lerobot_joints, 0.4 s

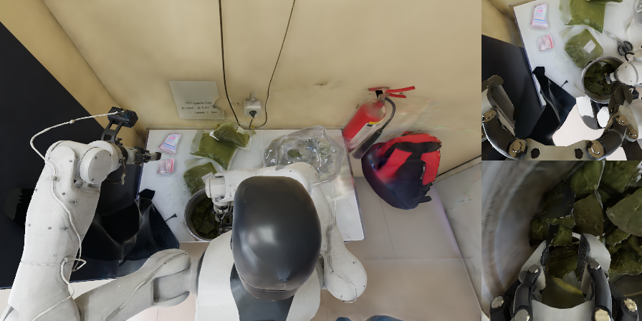R joints 30 -111 -42 -83 -72 -50 -28, 233 107 73, -28 -3 -96, -7 100 -1, 37. L joints 56 50 -87 -107 -55 -6 -68, 354 349 508, 53 -13 -84, -25 -97 0, 120. Camera 15 55 1183, 41 -2 -91, -2 -100 2
{"right_j1.pos": 30.1, "right_j2.pos": -110.9, "right_j3.pos": -41.6, "right_j4.pos": -82.8, "right_j5.pos": -72.0, "right_j6.pos": -50.1, "right_j7.pos": -27.7, "right_grip.pos": 31, "left_j1.pos": 55.8, "left_j2.pos": 50.3, "left_j3.pos": -86.7, "left_j4.pos": -106.6, "left_j5.pos": -55.2, "left_j6.pos": -6.3, "left_j7.pos": -67.8, "left_grip.pos": 100}

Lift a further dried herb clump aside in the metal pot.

{"right_j1.pos": 29.4, "right_j2.pos": -112.3, "right_j3.pos": -43.7, "right_j4.pos": -82.0, "right_j5.pos": -71.4, "right_j6.pos": -48.6, "right_j7.pos": -27.6, "right_grip.pos": 31, "left_j1.pos": 55.8, "left_j2.pos": 50.3, "left_j3.pos": -86.7, "left_j4.pos": -106.6, "left_j5.pos": -55.2, "left_j6.pos": -6.3, "left_j7.pos": -67.8, "left_grip.pos": 100}
